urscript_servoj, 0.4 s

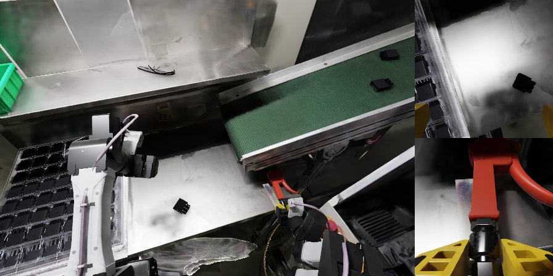R joints -21 83 3 47 -27 -18, 285 -255 30, 86 16 -48, 20 -98 1, 24. L joints 13 76 97 -84 6 12, 269 276 301, 45 1 -89, 0 -100 -1, 94. Camera -59 30 841, 65 4 -76, 6 -100 0
servoj([-0.3589, 1.4436, 0.0507, 0.8172, -0.4696, -0.3086]) # right
rq_move(191) # right
servoj([0.2213, 1.3292, 1.6845, -1.4712, 0.0981, 0.2126]) # left
rq_move(0) # left

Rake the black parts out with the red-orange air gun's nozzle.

servoj([-0.2859, 1.4864, 0.0483, 0.8256, -0.4602, -0.3015]) # right
rq_move(255) # right
